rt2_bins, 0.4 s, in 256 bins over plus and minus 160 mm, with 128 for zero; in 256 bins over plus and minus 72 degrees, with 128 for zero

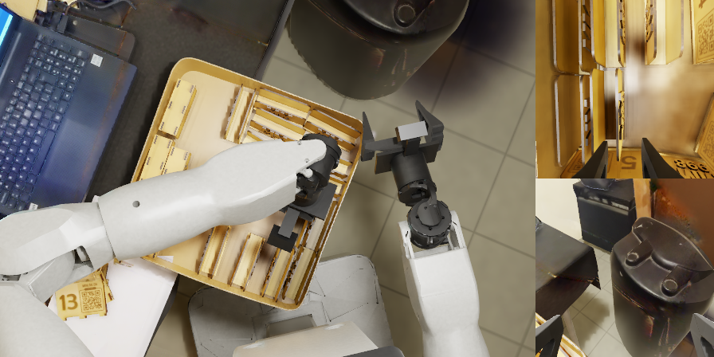R 441 -242 193, 93 0 -38, 0 -100 -1, 89. L 320 -47 141, -29 18 -94, 57 82 -2, 24. Camera 298 9 1466, 6 -2 -100, -22 -98 0

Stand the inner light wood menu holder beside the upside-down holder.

0 128 128 128 128 128 128 3 126 128 122 128 125 127 189
